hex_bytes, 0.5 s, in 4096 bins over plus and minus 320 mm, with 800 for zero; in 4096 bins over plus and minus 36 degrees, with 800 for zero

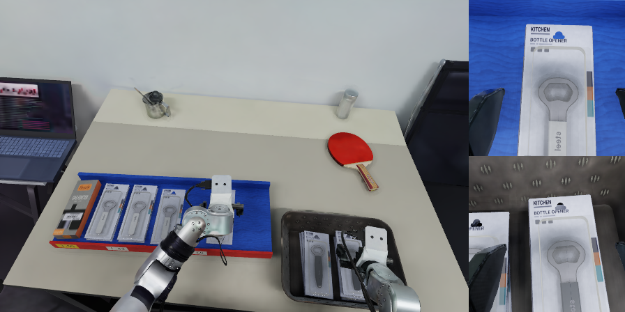R 325 693 259, 12 72 69, 98 0 -17, 77. L -17 671 366, 3 77 64, 100 0 -4, 79. Camera 774, 2 78 63, 100 -3 0

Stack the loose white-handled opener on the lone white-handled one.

7F480180480080080008780080080080080080000F
